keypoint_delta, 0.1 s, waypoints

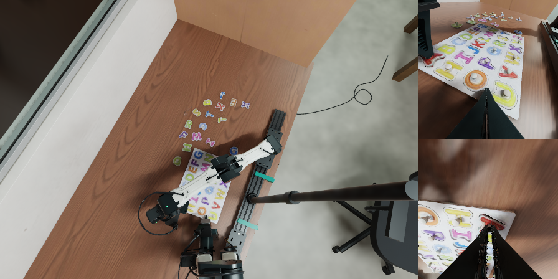R -131 1090 21, 3 100 2, -98 3 19, 8. L -8 1097 -47, 1 47 88, 99 -13 6, 0. Camera 1115, 0 96 29, 100 0 0

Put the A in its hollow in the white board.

R499504497494500492510501489 L501506497504523486504524485
